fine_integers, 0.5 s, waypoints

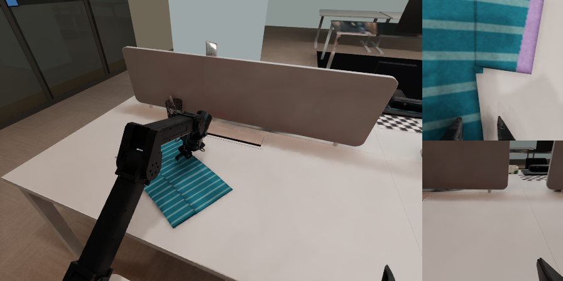R 246 -284 167, 100 7 -3, 7 -100 -2, 87. L 578 349 19, 37 36 -86, 89 -40 22, 28. Camera -39 6 603, 74 30 -60, 37 -93 0
24619,-28450,16726,-22074,-541,-21490,8734,57754,34909,1939,-24188,-16734,-8098,2752

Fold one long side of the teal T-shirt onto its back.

24619,-28452,16748,-22068,-538,-21496,8740,57600,35053,1617,-24181,-16669,-8114,0
